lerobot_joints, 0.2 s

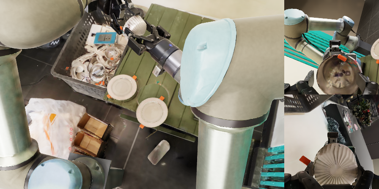R joints 103 -49 124 -257 -52 25, 503 153 234, 62 79 3, -73 56 40, 78. L joints 87 -46 67 -25 -145 65, 507 157 235, -62 -78 -4, -29 27 -92, 81. Camera 77 3 765, 34 15 -93, 18 -98 -9
{"right_j1.pos": 103.1, "right_j2.pos": -49.4, "right_j3.pos": 123.8, "right_j4.pos": -257.0, "right_j5.pos": -51.6, "right_j6.pos": 25.2, "right_grip.pos": 89, "left_j1.pos": 87.0, "left_j2.pos": -45.9, "left_j3.pos": 67.1, "left_j4.pos": -24.7, "left_j5.pos": -145.1, "left_j6.pos": 65.1, "left_grip.pos": 92}

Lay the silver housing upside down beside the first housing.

{"right_j1.pos": 103.1, "right_j2.pos": -49.4, "right_j3.pos": 123.8, "right_j4.pos": -257.0, "right_j5.pos": -51.6, "right_j6.pos": 25.3, "right_grip.pos": 43, "left_j1.pos": 87.0, "left_j2.pos": -45.9, "left_j3.pos": 67.1, "left_j4.pos": -24.6, "left_j5.pos": -145.1, "left_j6.pos": 65.1, "left_grip.pos": 46}
